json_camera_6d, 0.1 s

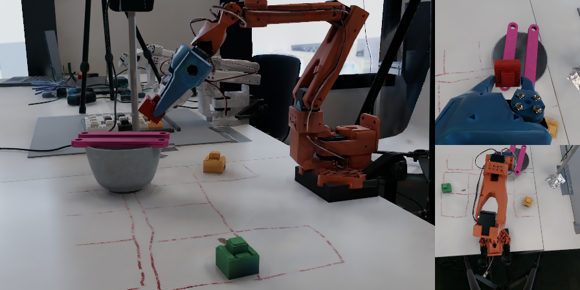R -78 -52 646, -61 78 16, -12 -29 95, 30. Camera 233, 0 -97 -25
{"arm": {"position": [-0.078, -0.052, 0.646], "rotation": [-0.783, -0.558, -0.275, -0.123, -0.294, 0.948], "gripper": 0.030}}

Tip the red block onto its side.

{"arm": {"position": [-0.066, -0.024, 0.608], "rotation": [-0.591, -0.715, -0.374, -0.262, -0.268, 0.927], "gripper": 0.000}}
